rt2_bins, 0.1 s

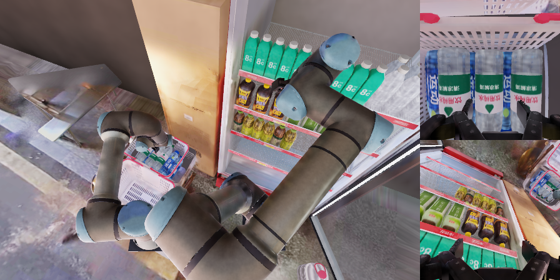R 370 -287 430, 48 0 -88, 0 100 0, 87. L 648 405 -456, 0 0 -100, 52 86 0, 68. Camera -189 -9 1009, 53 -1 -85, 0 -100 0

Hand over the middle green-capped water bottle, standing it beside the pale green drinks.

0 128 128 128 128 128 128 2 125 126 118 128 128 128 56
